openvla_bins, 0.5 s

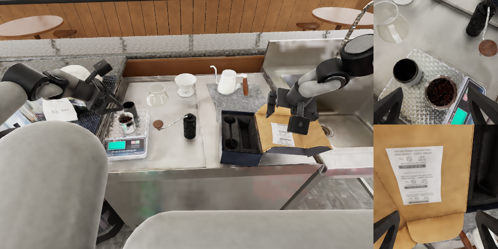R 303 -22 585, 0 52 85, -97 -22 13, 87. L -238 -76 619, 59 20 78, 58 58 -58, 73. Base. Camera 550, -2 -70 -72

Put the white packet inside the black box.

139 137 134 128 128 128 250 128 128 128 128 128 128 210 128 128 128
